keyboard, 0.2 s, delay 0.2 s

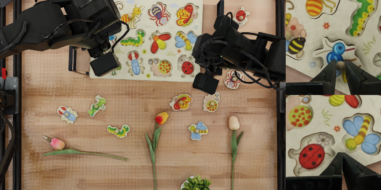R 133 706 117, -52 83 19, 34 -1 94, 0. L -114 695 154, 23 97 11, 43 0 -90, 11. Camera 871, -1 100 1, 100 1 0

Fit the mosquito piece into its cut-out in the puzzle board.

L> f4 s1 x11
